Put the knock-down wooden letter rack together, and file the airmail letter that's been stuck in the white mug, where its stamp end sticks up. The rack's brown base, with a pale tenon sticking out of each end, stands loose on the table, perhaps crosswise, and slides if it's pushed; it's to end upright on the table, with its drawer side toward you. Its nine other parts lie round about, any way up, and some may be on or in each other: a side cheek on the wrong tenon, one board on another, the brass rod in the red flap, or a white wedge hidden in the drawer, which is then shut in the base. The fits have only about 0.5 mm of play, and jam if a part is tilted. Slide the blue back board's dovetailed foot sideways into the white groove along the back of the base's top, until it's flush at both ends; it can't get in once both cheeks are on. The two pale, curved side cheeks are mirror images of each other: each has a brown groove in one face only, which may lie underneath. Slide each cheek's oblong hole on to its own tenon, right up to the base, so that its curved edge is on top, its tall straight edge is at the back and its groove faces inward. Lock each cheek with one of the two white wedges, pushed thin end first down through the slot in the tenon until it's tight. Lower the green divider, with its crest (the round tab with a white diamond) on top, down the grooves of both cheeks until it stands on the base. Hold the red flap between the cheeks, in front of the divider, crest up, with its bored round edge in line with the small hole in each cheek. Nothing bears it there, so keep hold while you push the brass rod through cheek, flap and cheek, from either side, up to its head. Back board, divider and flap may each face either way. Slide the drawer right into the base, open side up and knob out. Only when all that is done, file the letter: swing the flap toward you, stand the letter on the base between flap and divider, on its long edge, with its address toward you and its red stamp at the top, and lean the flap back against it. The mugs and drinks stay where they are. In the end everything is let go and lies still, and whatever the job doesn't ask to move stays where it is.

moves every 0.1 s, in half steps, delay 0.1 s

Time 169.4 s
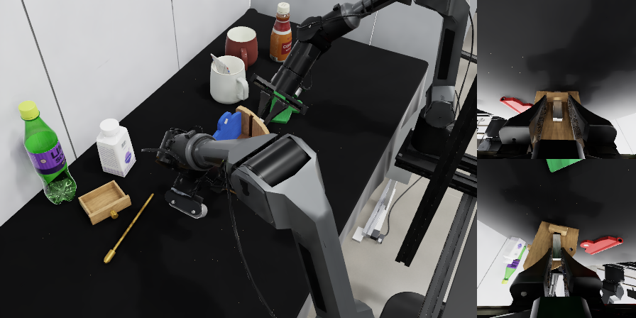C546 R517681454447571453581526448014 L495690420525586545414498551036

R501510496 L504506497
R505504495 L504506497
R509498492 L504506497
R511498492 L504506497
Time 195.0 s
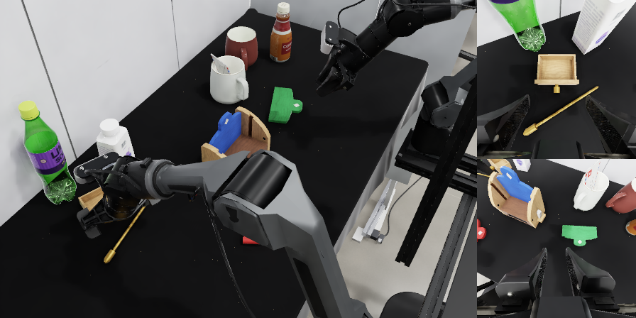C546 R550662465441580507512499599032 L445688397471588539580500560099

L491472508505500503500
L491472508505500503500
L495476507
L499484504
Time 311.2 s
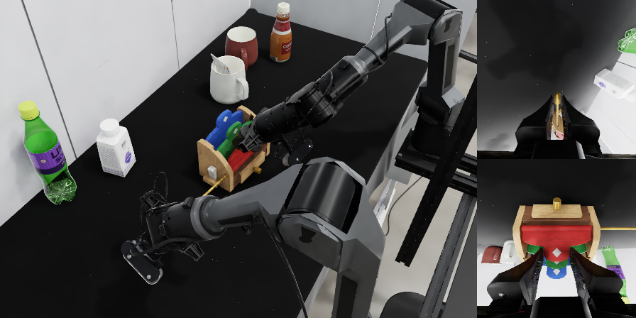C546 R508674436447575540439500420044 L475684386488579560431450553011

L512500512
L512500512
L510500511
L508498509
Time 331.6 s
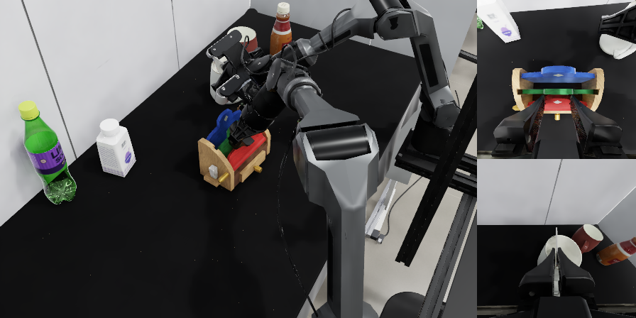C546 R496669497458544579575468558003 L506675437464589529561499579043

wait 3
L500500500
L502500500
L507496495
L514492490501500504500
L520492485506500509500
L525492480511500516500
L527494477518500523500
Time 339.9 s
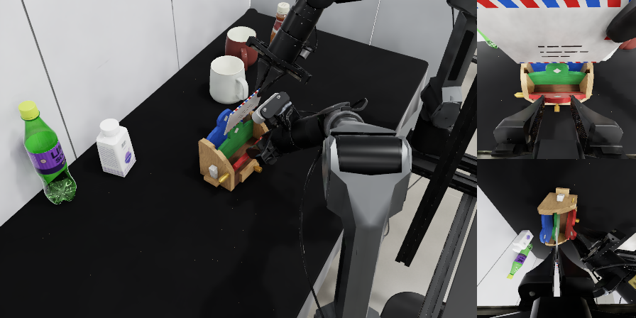C546 R515651445454585473578523441002 L515675431442567546562499579044

R501524496493502493499
R501524496495502493499
R501520496495500495499
R502520498495500495499
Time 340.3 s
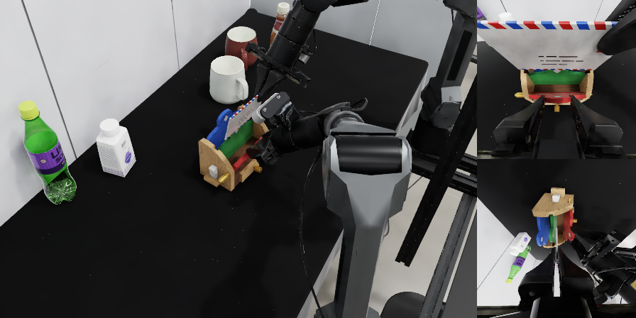C546 R516654444457586472578520440002 L515675431442567546562499579044

R502520498495500495499
R502518498495500495499
R502516498497500494499
R502512500
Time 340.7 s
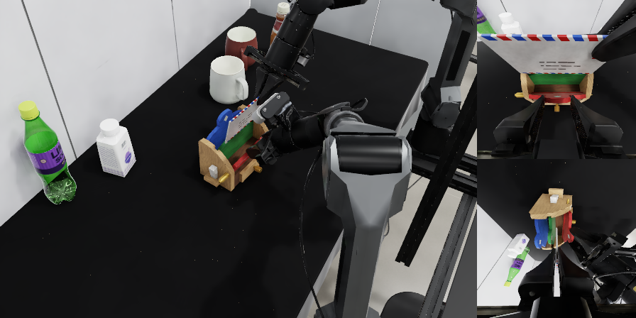C546 R515656444458586470578518440002 L515675431442567546562499579044

R504508499
R504506499
R504506497
R504506497
R504504497
R504504499
R504504499
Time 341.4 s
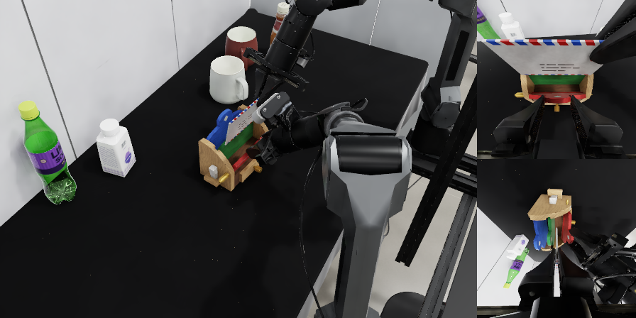C546 R515656444459586470578516440002 L515675431442567546562499579044

hold
hold
hold
hold
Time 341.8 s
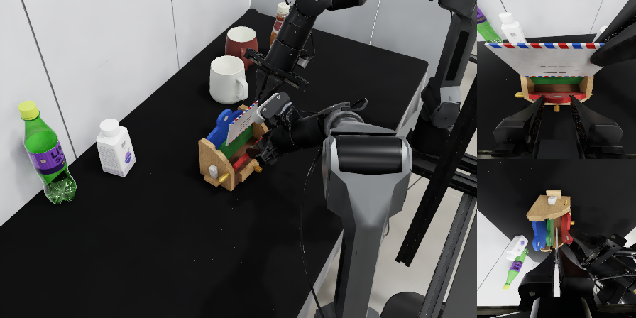C546 R516657444459586470578516440002 L515675431442567546562499579044

R498502500498500498499
R496506503
R493518505495498495499
R489526506494498491499
R489540506494498491499
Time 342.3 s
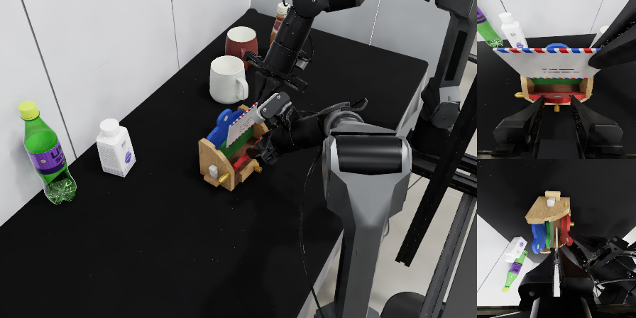C546 R515660445462587468579512440002 L515675431442567546562499579044

R488544504495500493499
R492530503
R490528504493500495499
R487528504493500495499
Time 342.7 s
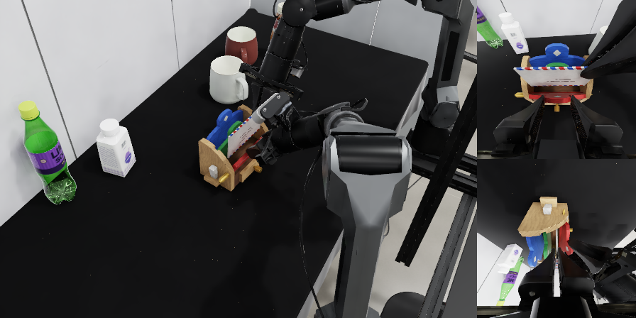C546 R515667445468588465580505440002 L515675431442567546562499579044

R487520504493500495499
R488516504493500495499
R488512504493500495499
R490512504493500493499
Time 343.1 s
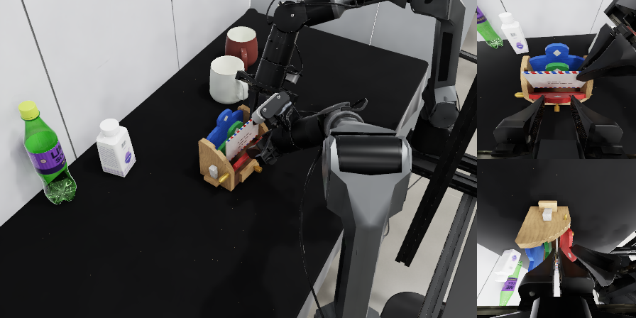C546 R514671446471588461580499440002 L515675431442567546562499579044

R492508501495500495499
R494506501495500495499
R494508501493500495499
R492508501493500495499
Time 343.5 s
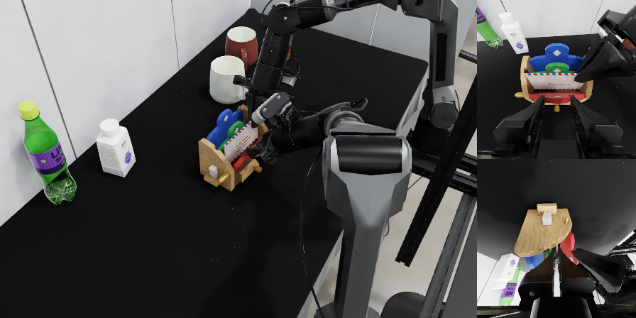C546 R513674446475587458580494440002 L515675431442567546562499579044

R494506501
R494504501
R496502503
R496502503
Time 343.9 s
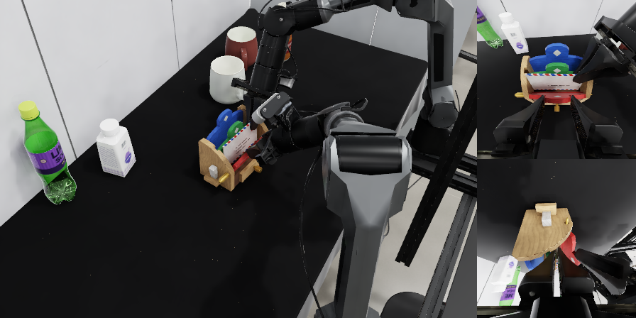C546 R513675446476587456580492440002 L515675431442567546562499579044

R497500505
R497500505
R497500505
hold
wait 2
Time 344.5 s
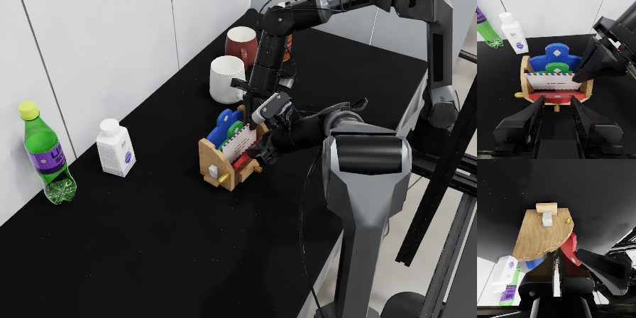C546 R512675446476587456580492440002 L515675431442567546562499579044

R500500500500500500514
R500500500500500500508 L500502498
R503492504
R503484508
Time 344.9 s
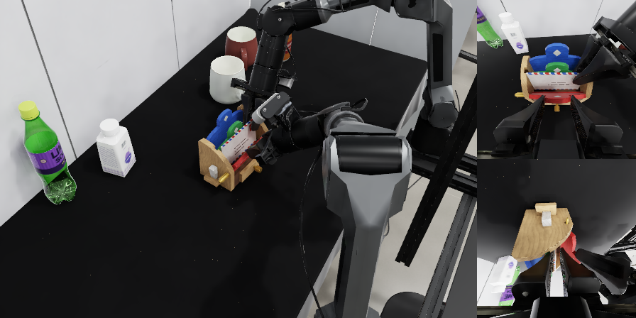C546 R512675446476587456580491440010 L515675431442567546562499579044

R510472514502502502500
R518462523505504503500
R524446533510508511500
R530438538513512516500
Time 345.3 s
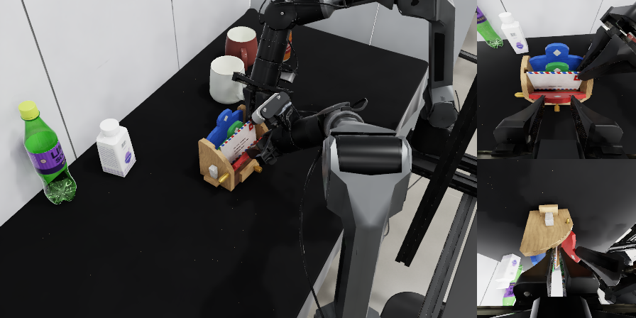C546 R513671449475587457579493439009 L515675431442567546562499579044

R530448532512510514500 L498500498
R522458523510510513500
R510476513506506509500 L494500503
R503486506503504506500 L493498507498500498500
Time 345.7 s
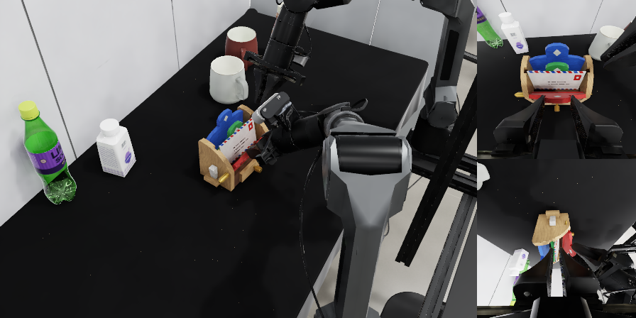C546 R518663454467588464576502435009 L515675431442567546562499579044

R500492500 L486496512493500493500
R500494498 L478494516490500489500
R500494498 L476496516485500482500
R500494498 L478500514480500477500
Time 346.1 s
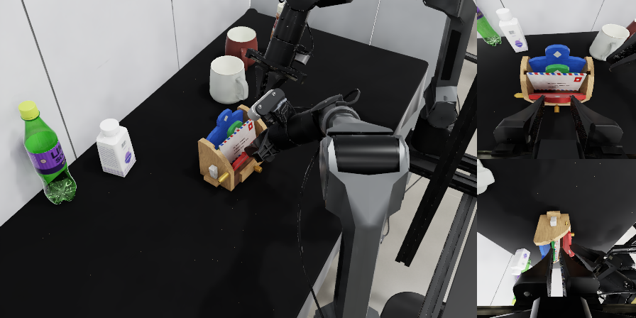C546 R518663455467588465576502435009 L513674432446572543561498579044

R498494498 L478502514475502474500
R500496498 L482504513475502472500
L487506510481504481500
L489508510486504486500
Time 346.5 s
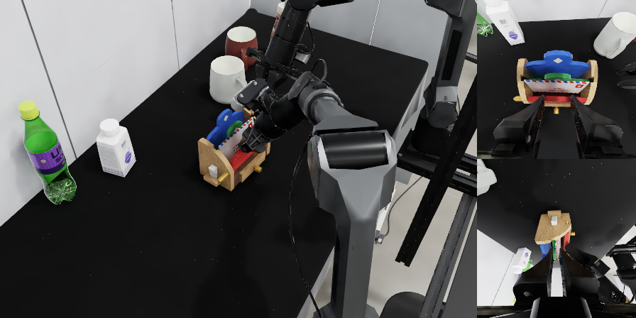C546 R518662455466587465575503434009 L510673434457583535560498580044

L489508508486504488500
L487510508486504490500
L489510508489504494500
L489510508491504495500
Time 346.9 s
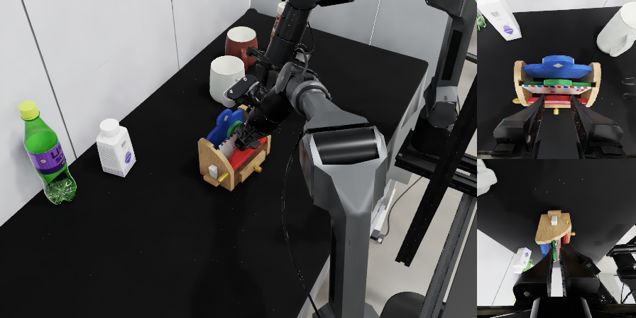C546 R518662455465587465575504434009 L509674436463588531560497580044

L493510505494504499500
L496508503494504499500
L498506502496504501526
L500506500496502501526
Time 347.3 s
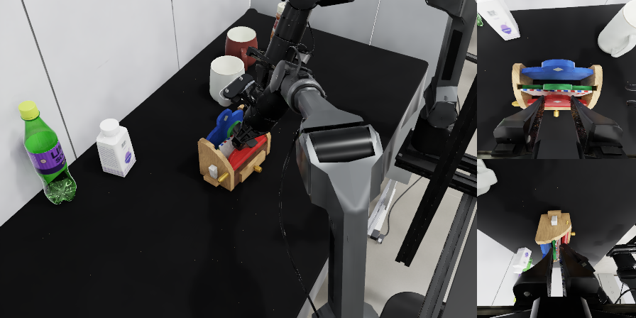C546 R518662455466587465575504434009 L507675436464589530561498579055

L500500500498502500514
L500496500
L500496500
L500496500
L500496502
L500496502
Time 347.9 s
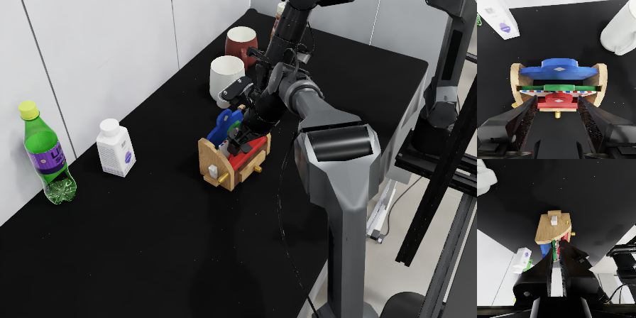C546 R518662455466587465575504434009 L507676436464589529561499579069

L501494504
L501496504
L500496502
L500496502
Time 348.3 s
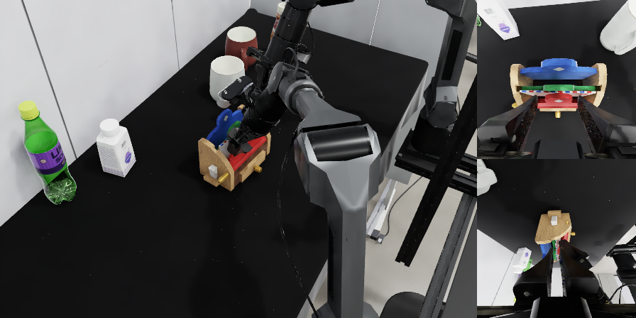C546 R518662455466587465575504434009 L507676436465589529561499579069

hold
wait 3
R503490504500500500536 L500492500
R508482511500500500536 L500488500
R517470517500498500523 L504474499
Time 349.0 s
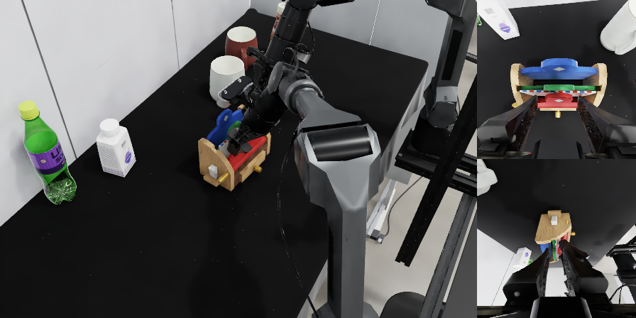C546 R518662455465587465575504434041 L507676436465589528561499579069

R522460523500498500505 L510462498
R524462522 L517442493
R519468519 L522432488
R514478514 L518440487
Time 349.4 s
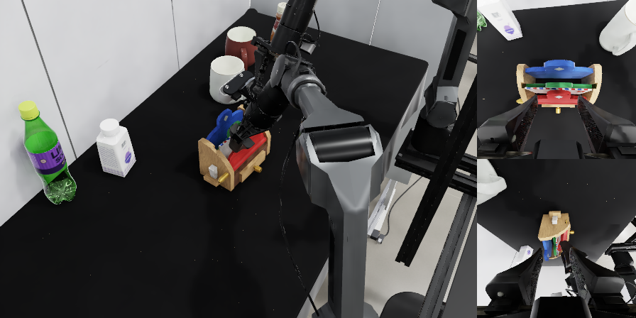C546 R521656458465587465575504434045 L509670435465589527561500580069

R510486509 L516448487
R505490507 L514454490
R503492506 L513458492
R503492506 L511460494
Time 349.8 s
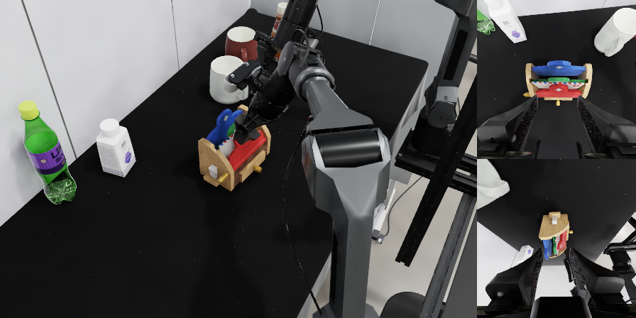C546 R522655459465587465575504434045 L511663433464589527561500580069

R503492504 L509468494
R503492504 L510472496
R503494504 L508472497
R503494504 L508472497
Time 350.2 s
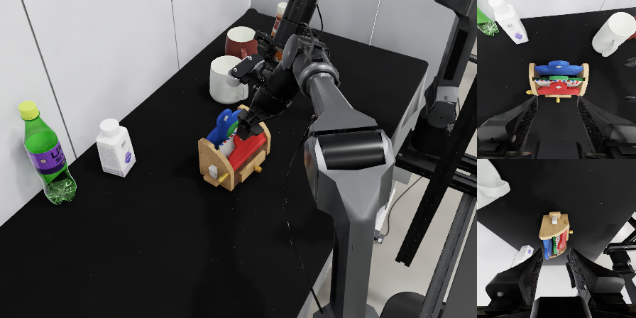C546 R522655459465587465575504434045 L512660432464589527561500580069

R503496504 L508474497
R502496502 L506476497
L506478499
L504482499
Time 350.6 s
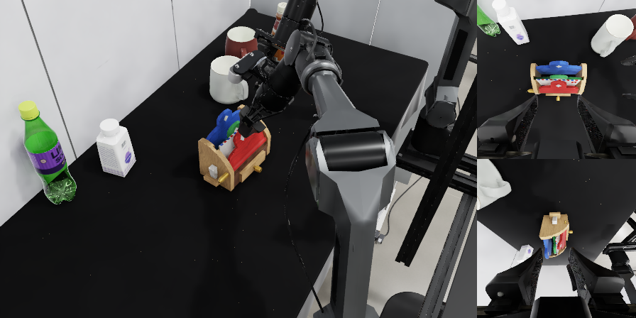C546 R522654459465587465576504435045 L513658431464589527561500580069

L504484499
L502486500
L502488502
L502488502
L502488502
L502490502
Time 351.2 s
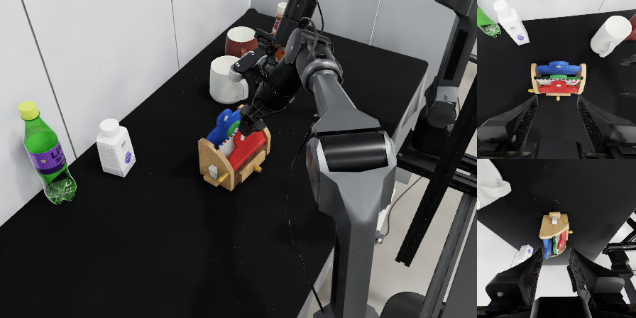C546 R522654459465587465576504435045 L513657431464589528561500579069

L502492502
L500496502
hold
hold
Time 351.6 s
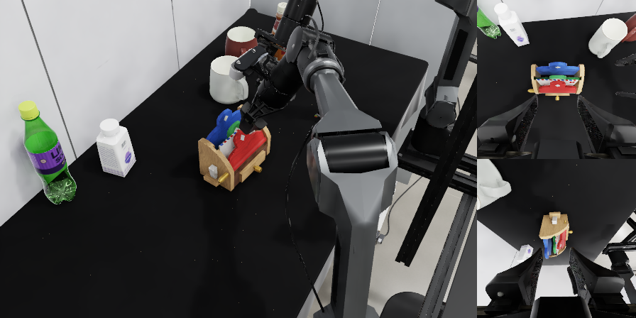C546 R522654459465587465576504435045 L513656432464589529561499579069

hold
hold
hold
hold
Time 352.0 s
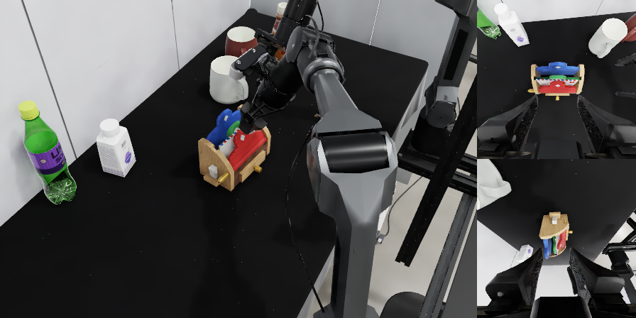C546 R522654459465587465576504435045 L513656432464589529561499579069

hold
hold
hold
hold
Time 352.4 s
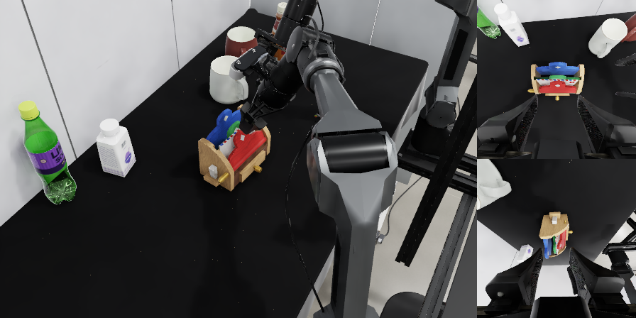C546 R522654459465587465576504435045 L513656432464589529561499579069

hold
hold
hold
